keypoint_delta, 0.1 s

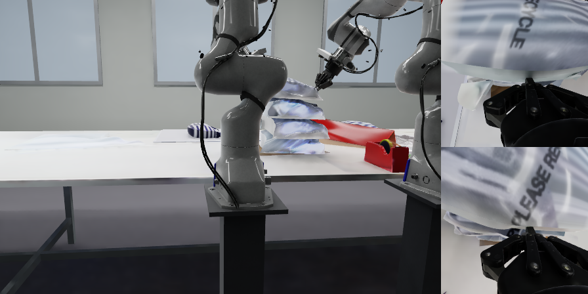R 457 35 1635, -57 80 18, -15 -32 94, 0. L 200 35 1603, 55 83 8, 16 -1 -99, 0. Camera 323, 0 19 98, 100 0 0

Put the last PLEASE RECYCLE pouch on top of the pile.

R495504503491494491490495491 L505504502505497503505496503
